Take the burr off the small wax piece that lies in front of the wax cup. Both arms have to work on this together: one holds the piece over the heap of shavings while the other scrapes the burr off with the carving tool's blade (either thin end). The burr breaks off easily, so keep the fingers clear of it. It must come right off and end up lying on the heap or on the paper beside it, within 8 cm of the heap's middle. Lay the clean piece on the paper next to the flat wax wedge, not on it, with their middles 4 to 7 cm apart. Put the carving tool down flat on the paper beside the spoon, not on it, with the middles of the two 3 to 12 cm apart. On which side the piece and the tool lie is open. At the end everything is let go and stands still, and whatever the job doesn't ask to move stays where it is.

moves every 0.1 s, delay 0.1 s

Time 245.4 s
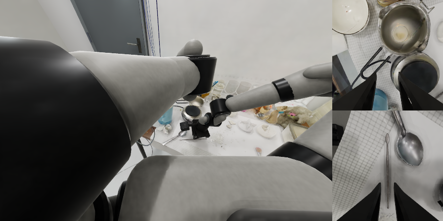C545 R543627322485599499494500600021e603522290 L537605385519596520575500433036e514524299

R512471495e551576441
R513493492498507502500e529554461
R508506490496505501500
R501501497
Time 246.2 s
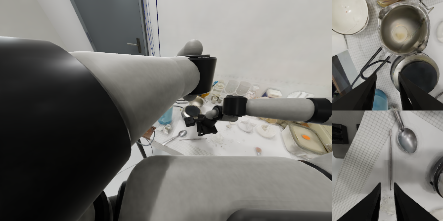C545 R546618320485599499495500600021e617538274 L537605385519596520575500433036e514524299

hold
hold
hold
hold
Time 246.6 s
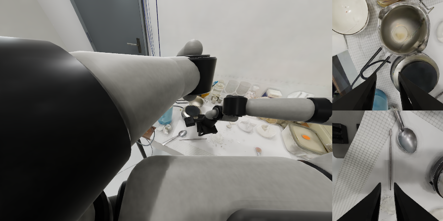C545 R546618320485599499494500600021e617538274 L537605385519596520575500433036e514524299

hold
hold
hold
hold
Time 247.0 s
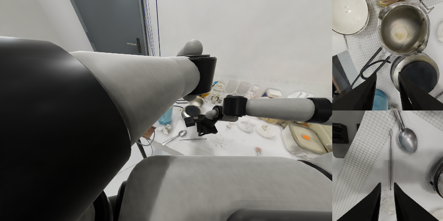C545 R546618320485599499494500600021e617538274 L537605385519596520575500433036e514524299

done
